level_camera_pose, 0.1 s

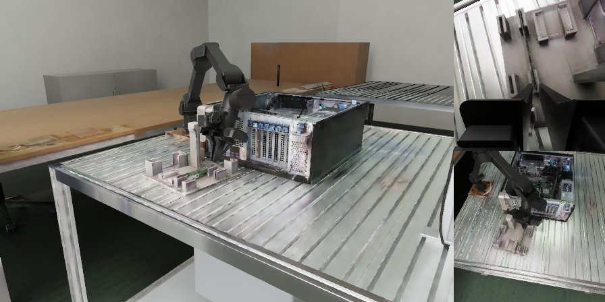R -36 318 931, -31 88 -36, -54 15 83, 9. Camera 373, 0 30 95, 100 0 0
R491579483469588464446515583009

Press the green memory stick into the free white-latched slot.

R490581482470588463445516582010
